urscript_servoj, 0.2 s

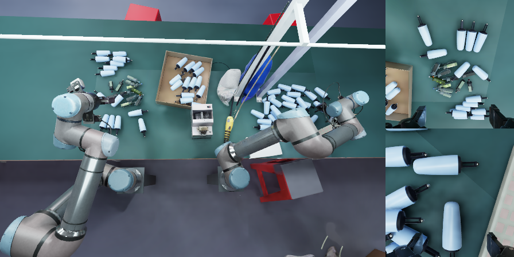R joints 22 -52 74 -112 -90 -197, 397 -941 99, 0 0 -100, -76 -64 0, 87. L joints 72 -125 113 -103 -81 -16, 378 381 409, 47 1 -88, -1 100 1, 87. Camera -5 1 1297, 26 -6 -96, -2 -100 6
servoj([0.3905, -0.9151, 1.2847, -1.9468, -1.5733, -3.4431]) # right
rq_move(1) # right
servoj([1.2580, -2.1903, 1.9682, -1.7986, -1.4128, -0.2772]) # left
rq_move(1) # left

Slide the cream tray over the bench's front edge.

servoj([0.3810, -0.8542, 1.1813, -1.9042, -1.5749, -3.2172]) # right
